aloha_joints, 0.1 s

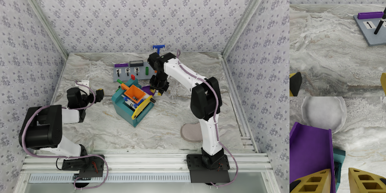R joints 31 124 109 -73 -8 57, 353 -64 103, -5 14 -99, -43 -90 -10, 19. L joints 4 91 23 42 12 2, 386 307 81, 89 -13 -44, -11 -99 7, 93. Camera -112 -3 855, 50 1 -86, 0 -100 -1
[0.072, 1.585, 0.398, 0.726, 0.218, 0.027, 1.00, 0.546, 2.157, 1.899, -1.282, -0.144, 0.988, 0.20]

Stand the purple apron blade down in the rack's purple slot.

[0.072, 1.585, 0.398, 0.726, 0.218, 0.027, 1.00, 0.544, 2.146, 1.892, -1.241, -0.137, 0.985, 0.19]
